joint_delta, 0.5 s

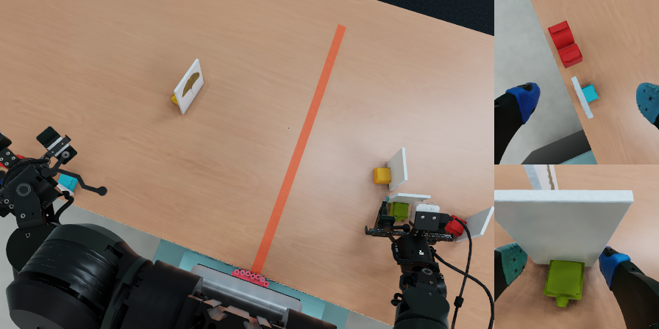R joints 7 26 -20 39 20 19 24, 319 -240 38, 85 24 -46, 26 -97 -1, 59. L joints 28 -13 -46 116 -21 32 63, 123 432 186, 25 60 -76, 91 -41 -2, 83. Camera 48 -2 915, 26 9 -96, 34 -94 0

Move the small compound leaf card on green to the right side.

R522491489453488502516460 L466540482477531453487501
